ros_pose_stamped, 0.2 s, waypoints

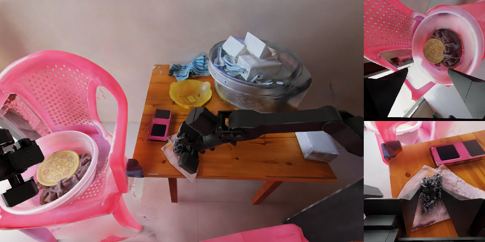R 406 40 26, 45 45 -77, 72 -70 1, 41. L 511 493 104, 62 7 -78, -78 -10 -62, 86. Camera 101 187 566, 59 -28 -75, -43 -90 0
right_pose: {position: {x: 0.4064, y: 0.0402, z: 0.0262}, orientation: {x: -0.867, y: -0.367, z: -0.314, w: 0.126}}
right_gripper: {position: 0.0411}
left_pose: {position: {x: 0.5113, y: 0.4931, z: 0.1041}, orientation: {x: -0.707, y: 0.626, z: -0.220, w: 0.245}}
left_gripper: {position: 0.0860}

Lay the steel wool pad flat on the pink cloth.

right_pose: {position: {x: 0.4052, y: 0.0400, z: 0.0303}, orientation: {x: -0.867, y: -0.366, z: -0.313, w: 0.128}}
right_gripper: {position: 0.0699}
